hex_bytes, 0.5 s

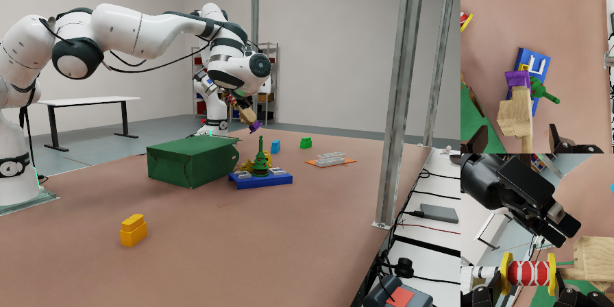R 6 87 1256, -22 31 93, 66 75 -9, 60. L 57 114 1312, 17 85 -49, 51 -51 -70, 70. Camera 397, 0 24 97, 100 0 0

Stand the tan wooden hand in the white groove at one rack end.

800800800800800800C4480E7CD94B7F27D5761371
